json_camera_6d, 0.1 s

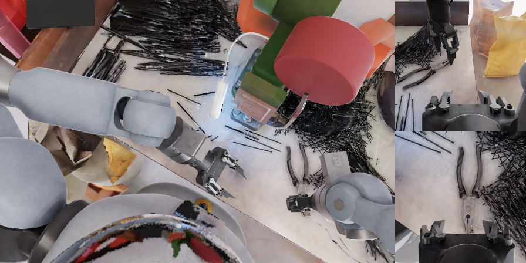R 264 174 854, 0 21 98, 100 -10 2, 71. L 94 129 801, 61 52 60, -52 83 -19, 50. Camera 920, 0 -21 -98
{"right": {"position": [0.264, 0.174, 0.854], "rotation": [-0.099, -0.973, 0.208, 0.995, -0.096, 0.024], "gripper": 0.071}, "left": {"position": [0.094, 0.129, 0.801], "rotation": [0.595, 0.197, -0.779, -0.522, 0.832, -0.188], "gripper": 0.050}}

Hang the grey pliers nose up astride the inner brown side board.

{"right": {"position": [0.266, 0.157, 0.856], "rotation": [-0.099, -0.972, 0.214, 0.995, -0.095, 0.027], "gripper": 0.060}, "left": {"position": [0.094, 0.128, 0.801], "rotation": [0.596, 0.198, -0.779, -0.522, 0.832, -0.188], "gripper": 0.050}}
